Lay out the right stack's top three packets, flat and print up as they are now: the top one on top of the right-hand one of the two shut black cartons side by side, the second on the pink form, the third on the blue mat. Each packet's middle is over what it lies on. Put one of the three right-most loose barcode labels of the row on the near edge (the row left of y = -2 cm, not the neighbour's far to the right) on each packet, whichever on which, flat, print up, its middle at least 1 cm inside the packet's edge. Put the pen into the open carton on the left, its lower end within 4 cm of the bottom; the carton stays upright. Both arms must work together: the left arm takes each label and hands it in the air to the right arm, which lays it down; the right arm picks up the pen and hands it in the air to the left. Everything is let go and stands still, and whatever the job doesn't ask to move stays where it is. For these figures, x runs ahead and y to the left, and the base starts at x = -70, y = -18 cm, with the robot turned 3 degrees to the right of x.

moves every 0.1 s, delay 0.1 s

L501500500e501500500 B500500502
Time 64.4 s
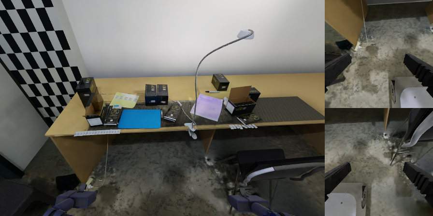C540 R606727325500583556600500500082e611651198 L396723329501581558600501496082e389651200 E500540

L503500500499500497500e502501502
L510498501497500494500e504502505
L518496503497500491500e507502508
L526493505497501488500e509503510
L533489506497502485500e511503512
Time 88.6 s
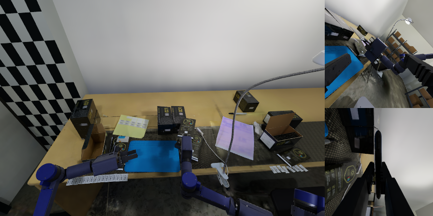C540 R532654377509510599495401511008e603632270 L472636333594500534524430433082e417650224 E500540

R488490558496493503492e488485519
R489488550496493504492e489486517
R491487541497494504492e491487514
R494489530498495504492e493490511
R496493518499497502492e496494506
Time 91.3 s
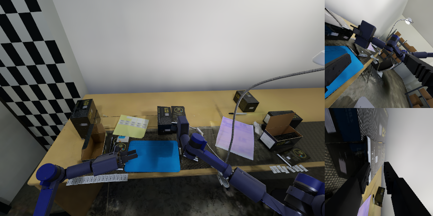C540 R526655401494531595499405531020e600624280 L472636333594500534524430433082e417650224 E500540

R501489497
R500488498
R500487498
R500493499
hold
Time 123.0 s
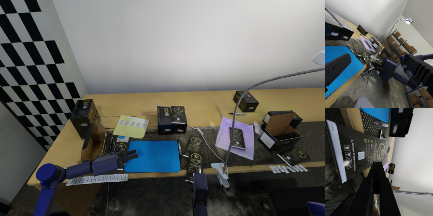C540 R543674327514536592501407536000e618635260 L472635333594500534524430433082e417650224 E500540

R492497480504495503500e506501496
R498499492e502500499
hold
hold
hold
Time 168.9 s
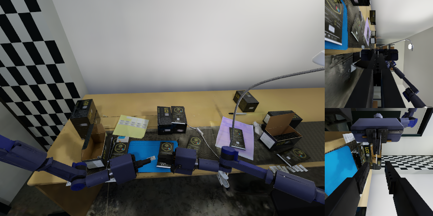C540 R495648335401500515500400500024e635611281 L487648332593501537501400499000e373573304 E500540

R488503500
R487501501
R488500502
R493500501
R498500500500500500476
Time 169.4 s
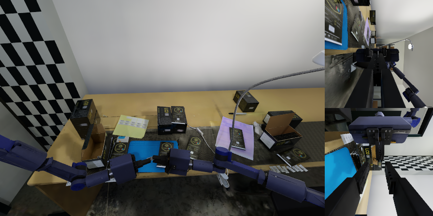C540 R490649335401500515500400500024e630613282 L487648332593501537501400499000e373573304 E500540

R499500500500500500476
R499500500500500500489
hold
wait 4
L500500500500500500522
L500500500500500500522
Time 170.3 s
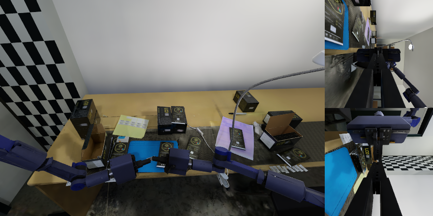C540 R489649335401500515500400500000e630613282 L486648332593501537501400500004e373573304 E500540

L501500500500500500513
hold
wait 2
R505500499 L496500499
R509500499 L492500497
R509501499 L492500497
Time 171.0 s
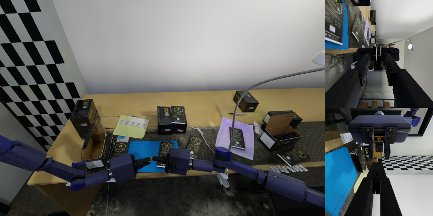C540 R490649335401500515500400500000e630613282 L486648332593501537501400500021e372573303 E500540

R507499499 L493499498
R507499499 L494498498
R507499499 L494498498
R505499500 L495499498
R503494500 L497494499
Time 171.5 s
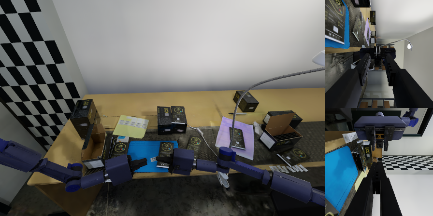C540 R494648335401500515500400500000e634612281 L482647331593501537501400500021e369572303 E500540

R503489500 L498489499
R502487500 L498487500
R502486500 L498487500
R501492500 L499492500
R501498500 L500497501
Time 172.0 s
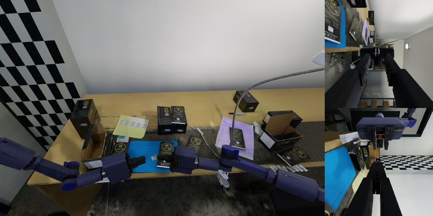C540 R495643334401500515500400500000e636609282 L481642330593500537500400500021e367568302 E500540

hold
hold
L501501500500499499500e501504500
L503500502500496496500e504512500
L505500505500492492500e508523499
L505503507500487489500e513534498
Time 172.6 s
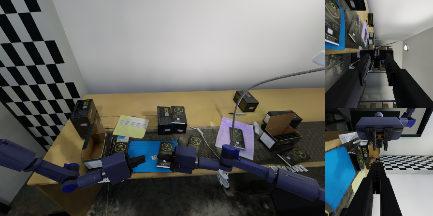C540 R495643334401500515500400500000e637609282 L481642332591497541497400499021e367572302 E500540

L502508509499482488500e516542495
L497514509498478489500e518548491
L489521508498474491500e520552487
L480529504498470493500e522555482
L472537497496467497500e522556477
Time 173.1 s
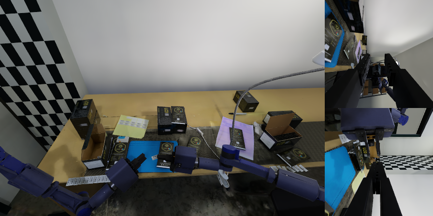C540 R495643334401500515500400500000e637609282 L479647337566482573480402494021e376594297 E500540

L466543488494467501500e522554473
L463546480493468504500e521550470
L463545472493470507500e520545469
L466541467492474509500e518538470
L471534467492478509500e514530474
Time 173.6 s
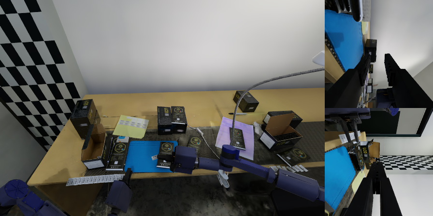C540 R495643334401500515500400500000e637609282 L458670327511494599493400494021e387620283 E500540

L478525472493484507500e511521479
L488514482496491505500e506512487
L495505493499497502500e503505495
L499502498
hold
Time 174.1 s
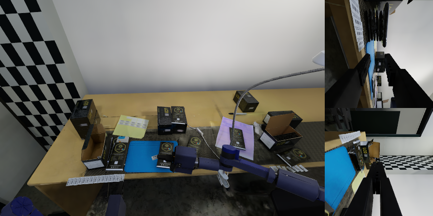C540 R495643334401500515500400500000e636609282 L452677320496500600500400500021e390627276 E500540

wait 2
R497500500499500500500e498498502
R489502499496500499500e493493509
R480505498492501496500e487486517
R475509498490501493500e482478523
R474516498489502491500e476470528
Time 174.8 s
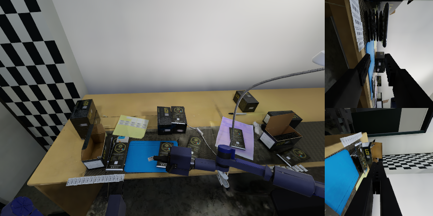C540 R490645333401505516496400509000e633604287 L452677320496500600500400500021e390627276 E500540

R477525500488503487500e471462531
R486533504488504482500e469455531
R499537512491507478500e468449529
R513539521494509476500e467446525
R527536531497510476500e466444520
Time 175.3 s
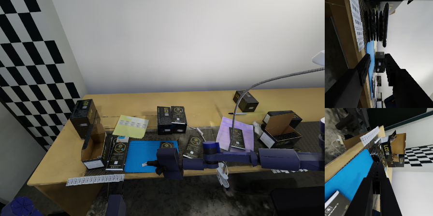C540 R484662336410539521469410531000e618583302 L452677320496500600500400500021e390627276 E500540

R537527539500512476500e468446514
R543517544501513478500e472450509
R542508542503511482500e476457505
R534500535505508486500e482468502
R520498521503505492500e489481501
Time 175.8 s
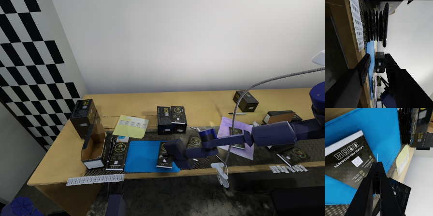C540 R504673356437568537445427541000e604558308 L452677320496500600500400500021e390627276 E500540

R507498508501502497500e495493500
R501499502
hold
hold
hold
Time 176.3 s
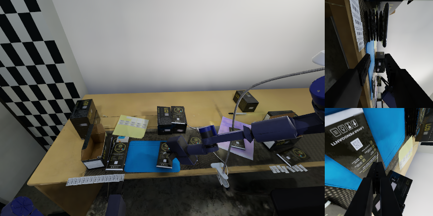C540 R507673360442571541443429541000e601554308 L452677320496500600500400500021e390627276 E500540

R500501500 L499505502
R499503500 L499509503
R499503500 L500511504
R499503499 L500512504
R500504498 L500512503
R500504499 L500512503
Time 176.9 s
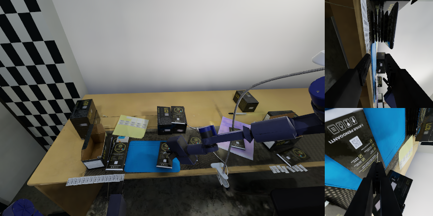C540 R507673360442571541442429541000e601555308 L451682322495499600500400499021e391628275 E500540

R499503499 L500511505
R499503499 L499510506
R499504499 L499507508
R499504499 L500504510
R500503499 L500501512
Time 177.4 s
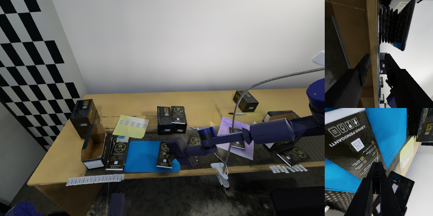C540 R507675360442571541442429541000e601556308 L451687325495500600501400500021e393629274 E500540

R500503499 L499500512
R500504499 L499499508500500500479
R499504499 L500500502500500500479
R499503500 L500500500500500500491
R499503500
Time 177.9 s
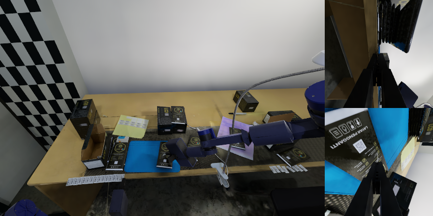C540 R507676359442571541442429541000e601558308 L451686328496499600500400499001e393629275 E500540

R500503499500500500514
R500501499500500500514
R500500500500500500508
hold
hold
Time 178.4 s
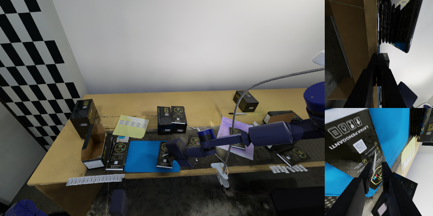C540 R506677359442571541442429541013e601559308 L451686328496499600500400499001e393629275 E500540

hold
L502499495
L504497490
R504503498 L505496488
R507506495 L505496487
R508505493 L505496487
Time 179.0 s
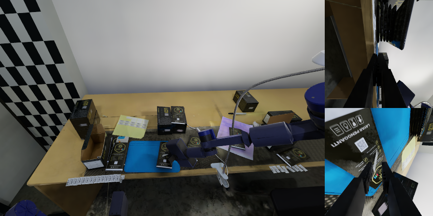C540 R507678359442571541442429541013e603560308 L452685325495499600500400499001e393629274 E500540

R509502494 L504495489
R506500496 L502497493
R506499497500500500506 L502496495
R506498496500500500506 L503493494
R506499496 L503493494
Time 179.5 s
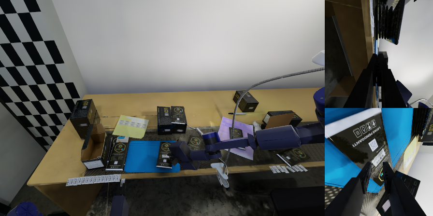C540 R511678356442571541442429541018e609562307 L454683321495500600501400500001e394630274 E500540

R504495497 L503492496
R503490498 L503489496e496500499
R502488499 L503487497e495500499
R501488500 L503487497
R501488500500500500505 L502487497
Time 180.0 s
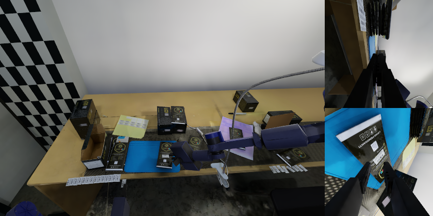C540 R512675354442571541442429541019e612559307 L457678318496500600500400500001e394629274 E500540

R501487500500500500505 L503486498
R501492500 L502492499
L500498500
hold
hold
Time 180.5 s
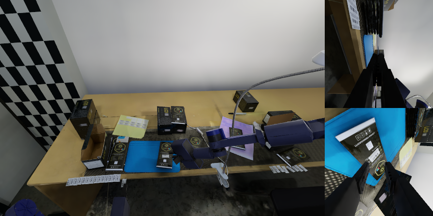C540 R513671354442571541442429541024e613558307 L458675317496500600500400500001e393629275 E500540

hold
R494499497500499502500e503506500
R481497489499495508500e509517498
R465490480499491515500e515529496
R457483472500489520500e520541493
R458474472502487524500e524549488
R466466475504487526500e527552483
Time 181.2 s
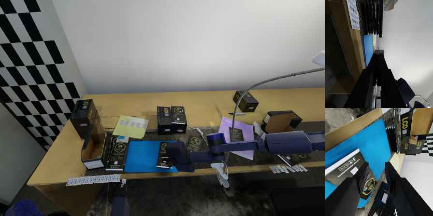C540 R497664345422554531456416532024e620569304 L458674317496500600500400500001e393629275 E500540

R480462482506489526500e529554478
R496464486510490523500e529551473
R511470491511492520500e527546471
R520478493512494516500e525539471
R523486494511496512500e521531474
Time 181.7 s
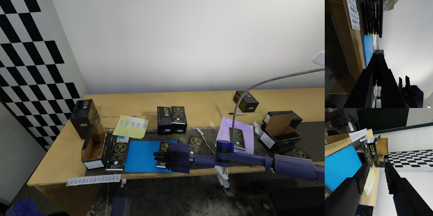C540 R493646337402512518490401511024e633594293 L458674317496500600500400500001e393629275 E500540

R521492495508497508500e515522479
R515497498505498504500e510513487
R506499500e504505495
hold
hold
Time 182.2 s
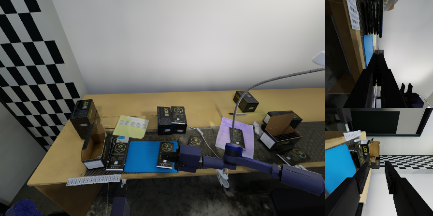C540 R500643335401500515500400500024e639603285 L458674317496500600500400500001e393628276 E500540

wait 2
L503497504501502499500e499498502
L511490513503507496500e496492509
L522480524506514492500e493483518
L531470532509521490500e489474526
L537463533510527490500e485465531
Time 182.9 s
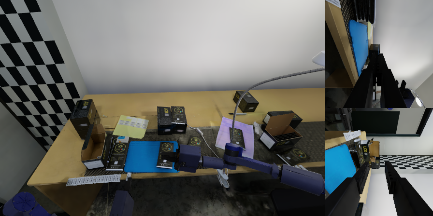C540 R500643335401500515500400500024e639603285 L467666326515491598488401493001e390621282 E500540

L541459529509532492500e483458533
L540459521508535496500e481452533
L535464513506535500500e480448530
L528472505504534504500e481446526
L519481500503531509500e481446521
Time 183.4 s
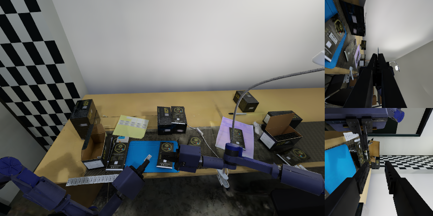C540 R500643335401500515500400500024e639603285 L485650334565480573476403494001e382600296 E500540

L509490498502526512500e482449516
L500497499501521514500e484453512
L494501500500516513500e486460508
L492502501500511511500e490470504
L494502501500506507500e494482502
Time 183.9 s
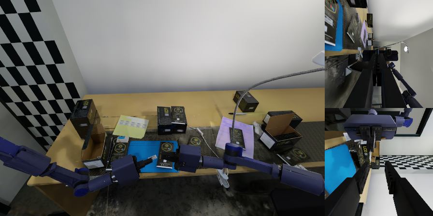C540 R500643335401500515500400500024e639603285 L488647332592496540496400500001e374577303 E500540

L497500501500502502500e498494501
hold
hold
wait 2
R496504499
R493508499
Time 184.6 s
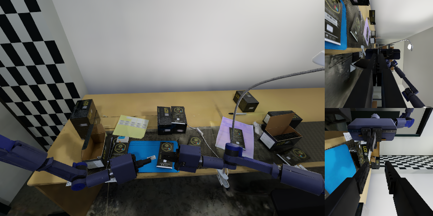C540 R500643335401500515500400500024e639603285 L487647332593500537500400500001e373573304 E500540

R491508499
R491508500
R491508500
R491507500
R489505500
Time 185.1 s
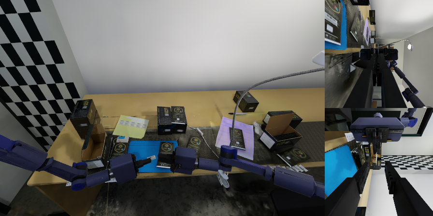C540 R495647335401500515500400500024e634607285 L487647332593500537500400500001e373573304 E500540

R488502501
R488501501
R488500501
R493500501
R498500500500500500476
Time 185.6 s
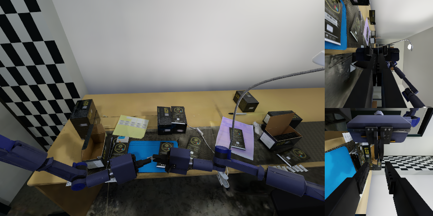C540 R490648336401500514500400500024e630608286 L487647332593500537500400500001e373573304 E500540

R500500500500500500476
R499500500500500500488
hold
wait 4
L500500500500500500522
L500500501501500500522
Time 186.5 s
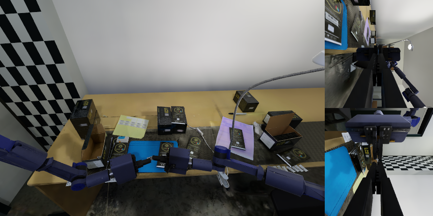C540 R489648336401500515500400500001e629608286 L487648332593500537501400500005e373573304 E500540

L500500500500500500513
hold
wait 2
R505500499 L496500499
R508500499 L492500497
R508500499 L492500497
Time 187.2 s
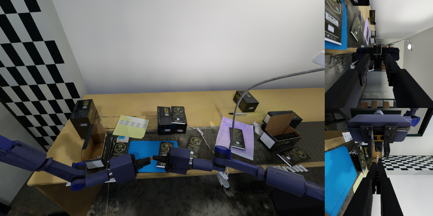C540 R490648336401500515500400500001e630608286 L486648332593500537500400500021e372573303 E500540

R507499499 L493500498
R507499499 L493499498
R507499499 L494498497
R506499499 L495498498
R504494500 L496494499
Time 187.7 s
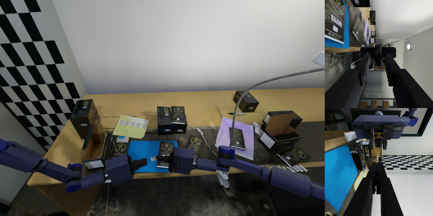C540 R494648335401500515500400500001e633607285 L482647331593500537500400500021e369572303 E500540

R502489500 L497489500
R502487499 L498486500
R502486500 L499487500
R501493500 L499492501
L499498501
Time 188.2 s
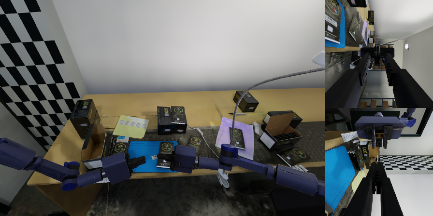C540 R495643335401500515500400500001e636605285 L481642330593500536500400500021e367569302 E500540

L500500500
hold
L501500500501498499500e501504500
L504499502501494495500e504517499
L506500504500488489500e507535496
L503505507501481486500e511551491
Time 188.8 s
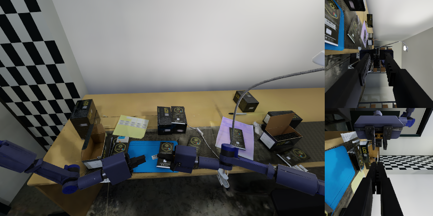C540 R495643335401500515500400500001e636604285 L482641332590495543495400499021e368574301 E500540

L494514508501474486500e514563485
L481524507499467488500e515569477
L468537502496462493500e516571469
L456549493494460499500e516569462
L448556481492460504500e516563457
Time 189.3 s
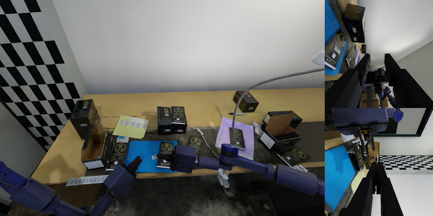C540 R495643335401500515500400500001e636604285 L472652336550480584480403489021e374605291 E500540

L446557469489462508500e515555456
L452552463488468510500e513544459
L462541465490476510500e509532466
L477525476493486507500e505519479
L491510489496495503500e502507491
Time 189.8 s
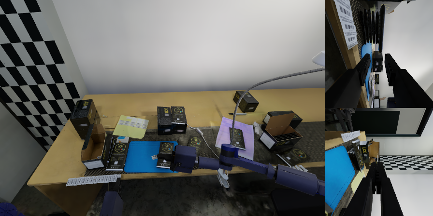C540 R495643335401500515500400500001e636604285 L448676322499498600499400498021e380628272 E500540

L498502497
hold
hold
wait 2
R499500504500501499500e499499501
R498502519498505498500e495497505
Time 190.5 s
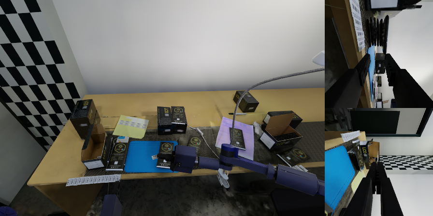C540 R495643335401500515500400500001e635604286 L447677320496501600500400501021e381630270 E500540

R497505538497510496500e490494509
R497507554496514494500e485490513
R499509566494518493500e480487516
R503510574493521492500e477484518
R508511579492523490500e474481519
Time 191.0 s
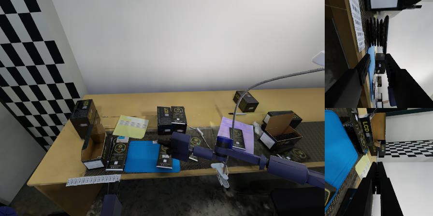C540 R495647361409512539492401511001e629599291 L447677320496501600501400501021e381630270 E500540

R515511580491525489500e471478519
R521509576490525488500e469475519
R526508568488525488500e468473518
R529504559487525488500e468472516
R531499549488524488500e468471513
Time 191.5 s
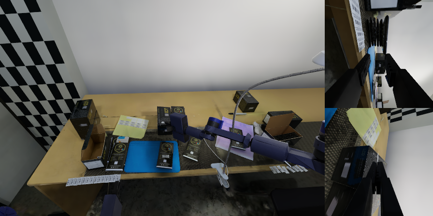C540 R509654404445543571481410540001e612586301 L447677320496500600501400501021e381630270 E500540

R531496537488522490500e469471511
R529493527488519490500e471472509
R526491517489517492500e473475506
R520490509490515494500e477478504
R516490505492512495500e480482503
